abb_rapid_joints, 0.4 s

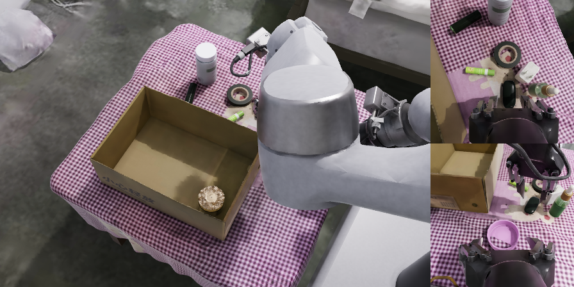R joints -67 62 -18 101 42 -27 39, 371 -54 33, 62 17 -77, 26 -97 0, 86. L joints -7 -86 83 -63 -136 24 -40, 489 -96 37, 17 -17 -97, -28 -95 12, 43. Camera 284 457 869, 27 -43 -86, -85 -53 0
T_ROB_R: MoveAbsJ [-67.2,62.1,-18.3,101.5,42.4,-27.4,38.5], vmax, fine, tool0;
T_ROB_R: g_MoveTo 86.3;
T_ROB_L: MoveAbsJ [-6.8,-85.9,82.8,-63.5,-135.6,23.9,-39.9], vmax, fine, tool0;
T_ROB_L: g_MoveTo 42.8;

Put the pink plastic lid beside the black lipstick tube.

T_ROB_R: MoveAbsJ [-64.4,62.0,-20.9,98.9,44.3,-25.5,38.9], vmax, fine, tool0;
T_ROB_R: g_MoveTo 87.5;
T_ROB_L: MoveAbsJ [-9.4,-83.5,75.9,-71.0,-140.6,23.2,-52.3], vmax, fine, tool0;
T_ROB_L: g_MoveTo 43.2;
